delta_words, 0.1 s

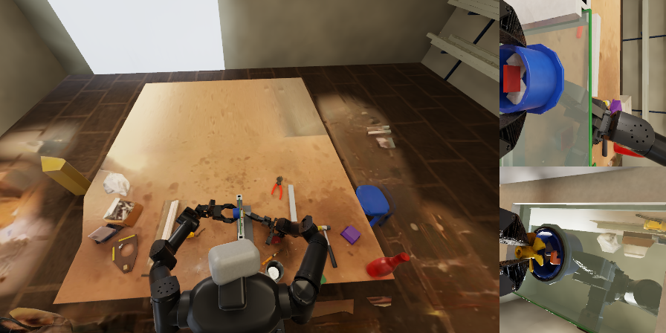R -27 1199 561, -92 -7 39, 0 -98 -18, 15. L -92 1201 562, 94 34 9, 9 2 -100, 70. Camera 1307, 0 78 63, 100 1 0

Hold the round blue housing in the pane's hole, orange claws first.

R left 5 away 1 ccw 1 close 15 L right 0 close 13
